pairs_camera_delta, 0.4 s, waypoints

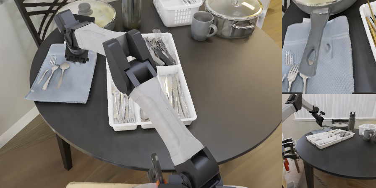R -230 -115 1119, -13 1 99, 98 14 13, 16. Camera 819, 0 -70 -71

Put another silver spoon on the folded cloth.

position x=+170 y=+53 z=-37 rotation rx=-27.4 ry=+3.2 rz=-18.0
